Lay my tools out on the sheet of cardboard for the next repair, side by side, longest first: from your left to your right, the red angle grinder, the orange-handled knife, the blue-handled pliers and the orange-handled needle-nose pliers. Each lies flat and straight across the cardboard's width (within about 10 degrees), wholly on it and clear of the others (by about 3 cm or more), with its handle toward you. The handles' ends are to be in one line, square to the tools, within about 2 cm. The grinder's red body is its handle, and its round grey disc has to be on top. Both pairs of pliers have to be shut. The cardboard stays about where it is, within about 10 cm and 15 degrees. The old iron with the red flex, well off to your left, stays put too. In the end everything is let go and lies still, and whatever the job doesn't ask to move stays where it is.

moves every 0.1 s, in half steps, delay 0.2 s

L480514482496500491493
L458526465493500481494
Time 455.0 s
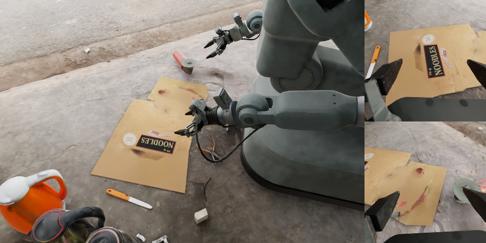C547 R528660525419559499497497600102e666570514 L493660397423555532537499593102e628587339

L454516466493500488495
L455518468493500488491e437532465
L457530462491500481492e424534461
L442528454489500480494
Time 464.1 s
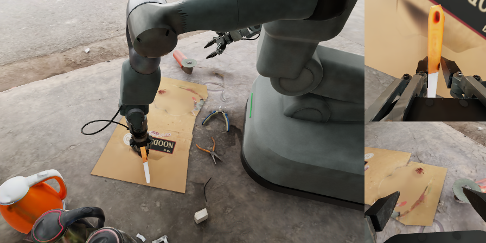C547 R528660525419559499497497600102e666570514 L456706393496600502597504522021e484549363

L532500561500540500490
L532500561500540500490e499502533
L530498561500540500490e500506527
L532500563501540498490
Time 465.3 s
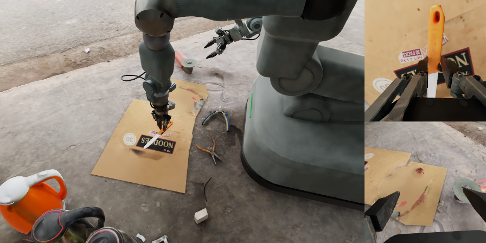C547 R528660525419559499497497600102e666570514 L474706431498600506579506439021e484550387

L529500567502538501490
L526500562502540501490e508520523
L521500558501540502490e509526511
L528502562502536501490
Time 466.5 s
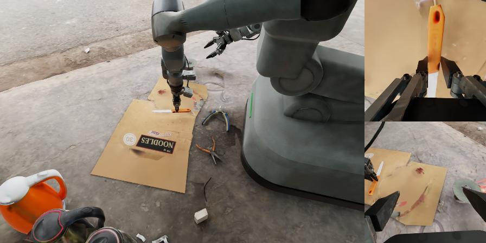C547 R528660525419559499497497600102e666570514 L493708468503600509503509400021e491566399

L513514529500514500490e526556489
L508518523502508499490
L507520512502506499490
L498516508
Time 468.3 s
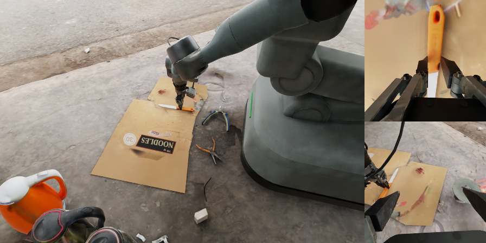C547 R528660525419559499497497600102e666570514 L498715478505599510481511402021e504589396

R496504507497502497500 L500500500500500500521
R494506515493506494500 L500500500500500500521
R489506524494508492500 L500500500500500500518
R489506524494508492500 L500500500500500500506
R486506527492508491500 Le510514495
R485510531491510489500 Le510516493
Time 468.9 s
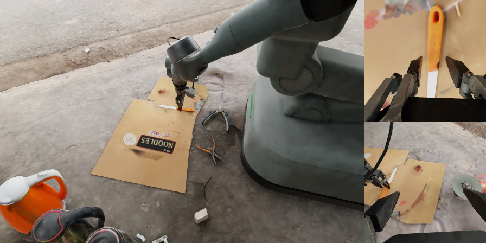C547 R527662528422563500501502600102e664572516 L498715478505599510481511402040e504589395

R482508534491512489500 L506472502
R482508532493512490500 L500440500
R488506526495508494500 L498440508
R489506524495508494500 L500442500
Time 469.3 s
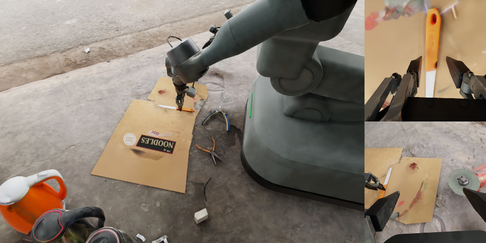C547 R525664533428569501509508599102e661575518 L498712477505599509482510402041e504589393

R491510524492510491500 L499436483e486494454
R486506527492510491500e476504533 L489426480e486492448
R485508529495510490500e474498538 L492432477
R488512528495510490500 L490440464502502501500
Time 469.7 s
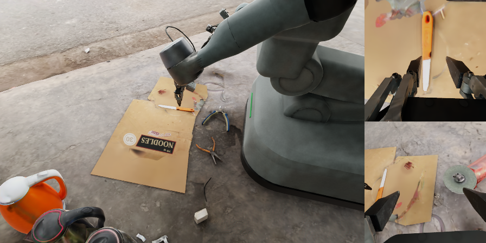C547 R522665538431573502516513598102e657579520 L497700474505600509482509402041e499586385

R487512523493510490500 L485444452
R488512528493512490500e470496539 L483450451
R485510529492512491500e467486549 L482456447499502502500
R489514530495510490500 L482462441
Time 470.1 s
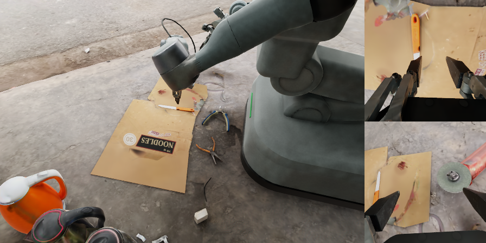C547 R520667543437578503525517595102e652580525 L495689465505599509481510402041e496581374

R495510517498506493500 L488474469
R491508518496508493500e475486535 L487478467499500502506
R489512522493512490500e466484544 L485476452499500502506
R484512533496512491500 L473474434499500502505
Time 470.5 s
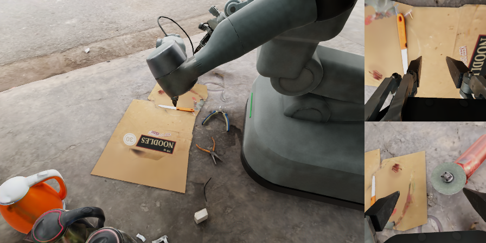C547 R518669547442581503532519593102e647579531 L493684455505600507481508402042e494577363

R493510517497506495500 L483480464
R493510519496508493500e472484531 L485482466
R491514524493512490500e461482541 L483482451
R483512537497514489500 L474482432
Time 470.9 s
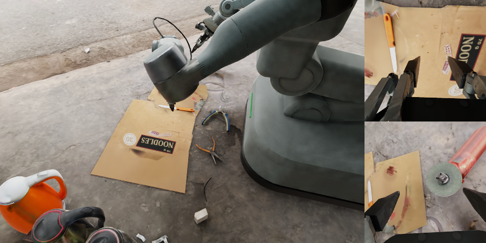C547 R516671551447585504540521589102e642579537 L490681444506600506482507402047e494573354

R493512519498508493500 L483486464
R489510518495510494500e471486527 L485488465499502504500
R491516524495514490500e461482534 L481486449
R486514540497514489500 L473486430
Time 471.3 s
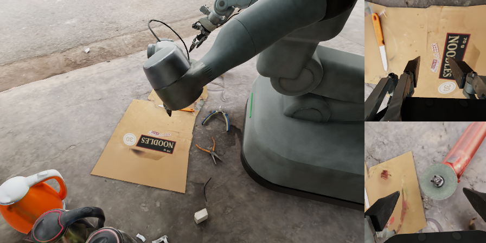C547 R513674556453588505548521585102e635578542 L487678433506600506482507402047e496570345

R492510521498508493500 L480490461
R489512522498510493500e467492520 L484490462499502504506
R489518524495516490500e457492525 L481488449499502502505
R486516540498518487500 L473488428
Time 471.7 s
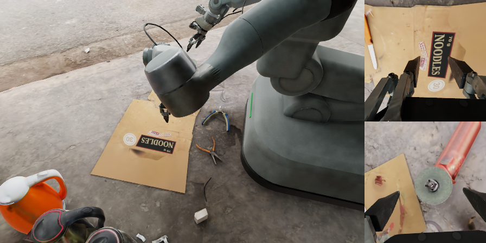C547 R511676561459591506557520580102e628577546 L485677423505600505482506402048e498566336

R491510524498510493500 L478490460
R488510521498510493500e466496515 L480492461499502504500
R490518528497514489500e455496518 L480490448
R482516541499518489500 L474488426
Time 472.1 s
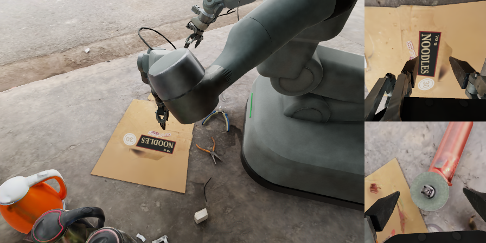C547 R509679566466594507565518573102e621578548 L482676412506600505482506402051e502562328

R491512524500512494500 L481490457
R490514520498512493500e464498510 L481490459499502504505
R490520528497516489500e451498513 L478490448499502504505
R483518543499518487500 L471490427
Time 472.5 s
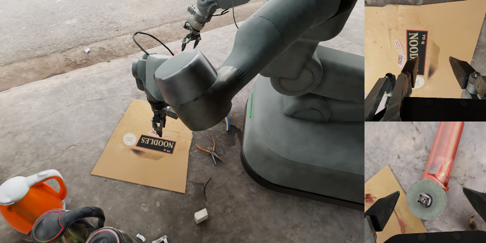C547 R507682571472596509573515566102e613580550 L479674401506600505482505402052e506559321

R488512526500512494500 L481492457
R489514524498512493500 L480492455497502503500
R489522532499518489500e444500505 L477490443
R482522532499520489500e436496506 L471490429
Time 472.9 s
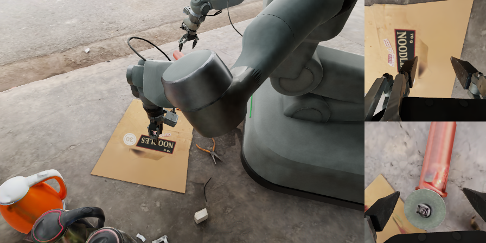C547 R504685577480597510581511558102e604581550 L477673390505600504482505402056e510555315

R494512529502512492500 L476492453
R493512523500510494500 L480492463e505480489
R494514519500512494500 L481492465497502503500e505478491
R491512518500510494500e462492503 L479492457494500505500
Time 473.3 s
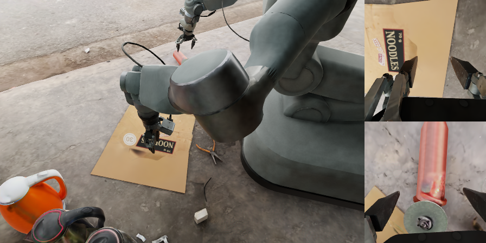C547 R502688582487598511587506549102e595582551 L474672381505600504481505402056e514552311

R495510517500508494500e467484507 L484494470
R496506520501506496500 L484494475
R498506514501506496500 L485496479
R498508508501506496500 L485496481
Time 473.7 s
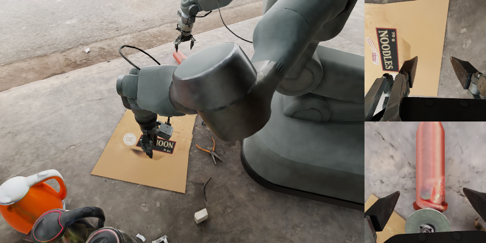C547 R500691585491599512590503544102e588582551 L473672374505600502482503402056e515549309

R494506507e482488505 L487496482e496482499
R498506508501504498500e483484508 L487494482e496480499
R501502513501504496500 L485494479
R499502510 L487496486
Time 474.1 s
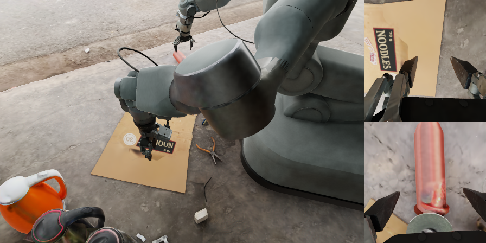C547 R499692586494599512591501541102e585581550 L472671372505600503482503402056e515547308

L490496493
L491496495
L491496495
L490496497
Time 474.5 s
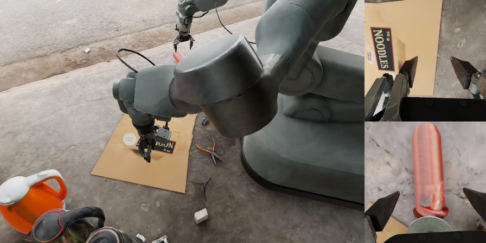C547 R499692588495599512592500539102e583581550 L471671370505600502482503402056e516546308

L490496497
L494498498
hold
hold
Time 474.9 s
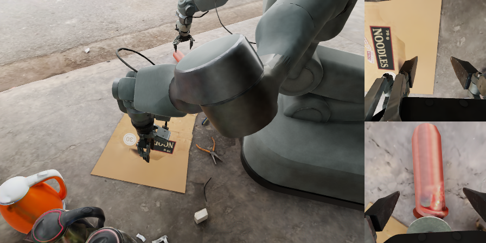C547 R499692588495599512592500539102e583581550 L470671370504600502481503402056e516546308

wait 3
R500530500
R500560500
R505554497
R508550502
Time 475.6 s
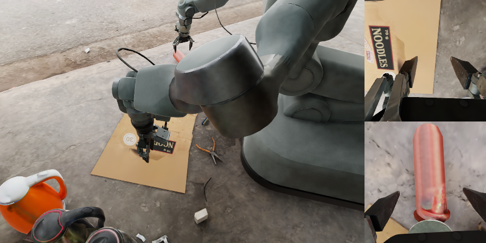C547 R498696588494599512592500540102e581582549 L470671369503600502481502402056e516546308

R502560507
R506550500
R510540503e472504488
R504540509e465502486
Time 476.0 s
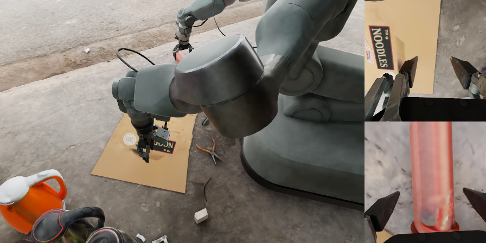C547 R498708587495599512592500540102e575586545 L470671369503600502481502402056e516546308

R503538503
R507526506
R507510510502502501460
R505502504500502500460
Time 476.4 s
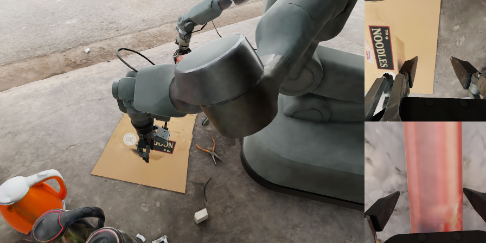C547 R498715587495599512592500540102e569588541 L470671369503600502481502402056e516546308

R504500501500500500460
R502500501500500500460
R502500501500500500460
R502500501500500500460
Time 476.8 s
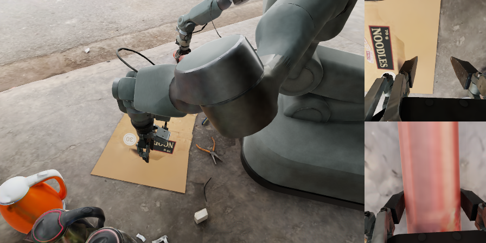C547 R499716588495599512592500539074e568588541 L470671369503600502481502402056e516546308

R502496501
R502492501
R499480502
R495466503
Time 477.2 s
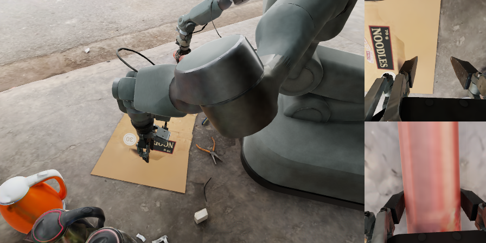C547 R499716587495599512592500540074e569588541 L470671369503600502481502402056e516546308

R487446509
R481434509e529462537
R481452509e515470527
R483474508
